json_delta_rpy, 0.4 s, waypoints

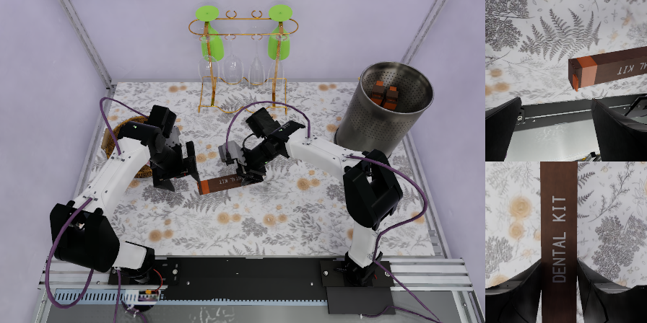R 257 27 107, -19 68 -70, 97 25 -2, 35. L 224 190 144, 15 -26 -96, 18 -94 28, 79. Camera -171 14 943, 50 1 -86, 1 -100 -1

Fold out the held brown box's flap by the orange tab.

{"right": {"grip": 0.27}, "left": {"position": {"x": 7.5, "y": -5.4, "z": -33.5}, "rotation": {"roll": 1.7, "pitch": 7.0, "yaw": -1.2}, "grip": 0.88}}
